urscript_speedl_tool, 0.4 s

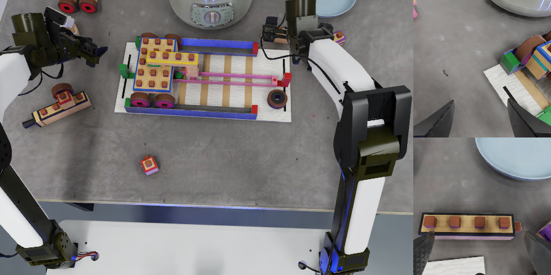R 226 717 574, 12 71 70, 99 0 -17, 87. L -295 715 530, 47 64 61, 83 -9 -55, 50. Camera 795, -1 94 35, 100 1 0

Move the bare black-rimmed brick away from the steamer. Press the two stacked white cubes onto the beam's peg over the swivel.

speedl(in_tool([0.000, 0.000, 0.000, 0.00, 0.00, 0.00]), a=5) # right
rq_move(0) # right
speedl(in_tool([-0.017, -0.089, 0.001, 0.58, -0.08, -0.43]), a=5) # left
rq_move(111) # left
